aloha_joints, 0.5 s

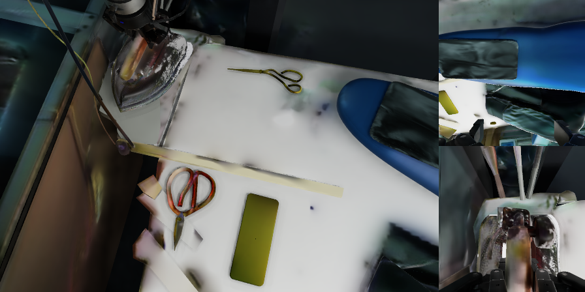R joints 67 -76 106 -111 -99 -32, 491 -416 114, -22 -7 -97, -17 99 -3, 30. L joints 73 -127 111 -102 -82 -15, 370 368 436, 48 0 -88, 0 100 0, 87. Camera 948 -15 862, -38 -17 -91, -47 88 3
[1.275, -2.208, 1.942, -1.781, -1.433, -0.264, 1.00, 1.165, -1.318, 1.855, -1.931, -1.720, -0.560, 0.35]

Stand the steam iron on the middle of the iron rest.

[1.275, -2.208, 1.942, -1.781, -1.433, -0.264, 1.00, 1.161, -1.316, 1.856, -1.945, -1.723, -0.547, 0.21]
